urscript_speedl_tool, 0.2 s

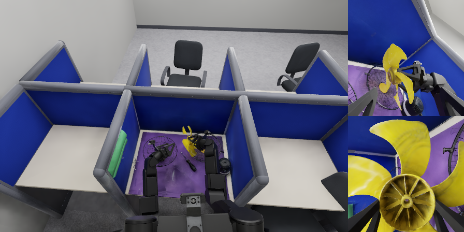R 124 1113 711, -70 50 51, 53 84 -10, 68. L -28 1021 623, 70 -1 72, 47 -75 -46, 86. Camera 1304, 0 76 65, 100 0 0

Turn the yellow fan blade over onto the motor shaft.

speedl(in_tool([-0.021, -0.084, -0.013, 0.56, -0.18, 0.36]), a=5) # right
rq_move(186) # right
speedl(in_tool([-0.007, 0.011, 0.085, -0.32, 0.15, -0.33]), a=5) # left
rq_move(36) # left
